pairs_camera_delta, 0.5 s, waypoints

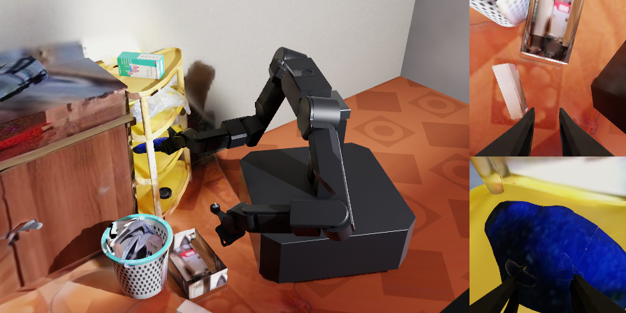R -306 -42 2237, -64 23 73, 60 -44 67, 49. L -27 291 1732, -23 64 73, 72 -39 58, 27. Base. Camera 1538, 0 -83 -56

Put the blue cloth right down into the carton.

R: position x=+100 y=-7 z=-106 rotation rx=+7.1 ry=-6.6 rz=+2.6 grip=-11 | L: position x=+0 y=+0 z=+0 rotation rx=-0.1 ry=-0.1 rz=-0.2 grip=+1 | base forward=+0 left=+0 turn_left=+0.0
